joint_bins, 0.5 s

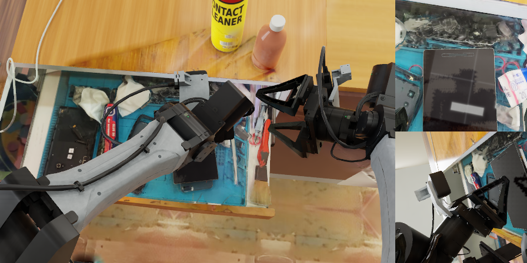R joints -10 86 63 -51 -64 25, 315 -125 211, 29 87 -41, -24 -35 -91, 98. L joints -42 101 70 -39 -24 -49, 333 12 94, 50 10 -86, 20 -98 0, 98. Camera 61 -23 823, 32 3 -95, 9 -100 0

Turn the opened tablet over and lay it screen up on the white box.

128 128 128 128 128 128 255 127 129 127 129 128 127 255
